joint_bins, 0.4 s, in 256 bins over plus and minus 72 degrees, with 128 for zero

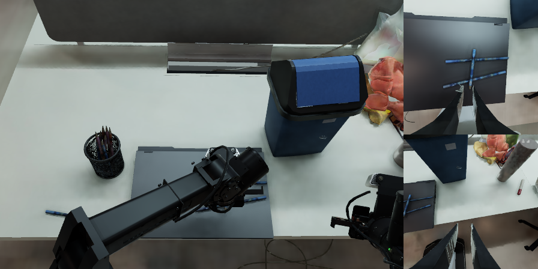R joints -9 54 51 -43 0 0, 280 -338 199, 66 -10 -74, -14 -99 1, 24. L joints -52 129 116 -60 -15 -51, 354 -60 93, 36 -7 -93, 3 -100 9, 18. Camera -4 -2 856, 57 0 -82, 5 -100 3

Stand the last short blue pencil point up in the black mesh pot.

128 128 128 128 128 128 71 127 131 123 135 128 131 51
